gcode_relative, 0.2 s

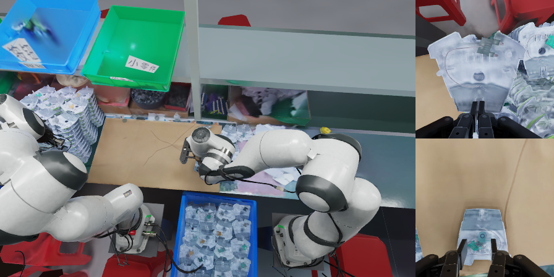R 284 78 80, 0 0 -100, 99 -13 0, 36. L 272 741 212, -6 1 -100, 20 98 0, 6. Camera -49 31 1155, 40 3 -91, 8 -100 0

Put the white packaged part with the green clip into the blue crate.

T1 G91 G1 X0.5 Y2.4 Z-2.1 A0.0 B0.0 C0.0 S35.3
T2 G91 G1 X-1.1 Y-2.2 Z-0.3 A-0.1 B0.0 C-0.2 S0.1
